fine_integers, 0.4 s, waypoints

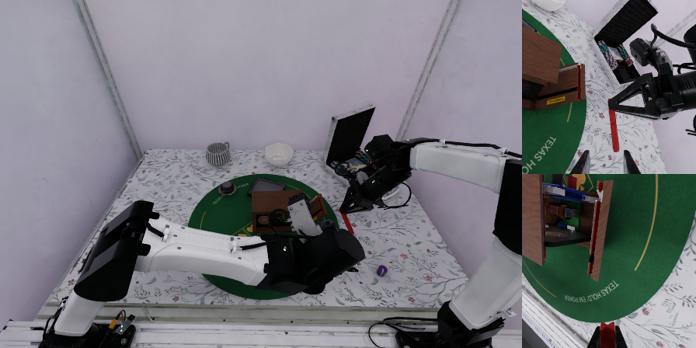R 306 -226 122, 1 55 -84, 23 -82 -53, 10. L 204 -147 181, 87 -37 -31, -8 -75 66, 25. Camera -167 -1 655, 76 2 -65, 2 -100 0
30595,-22626,12237,-25494,-2898,-1063,986,20444,-14709,18143,20874,3887,12827,2494

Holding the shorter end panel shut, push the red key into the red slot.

33311,-18854,14691,-24455,253,-70,0,22083,-15323,15877,19431,6084,13614,2439
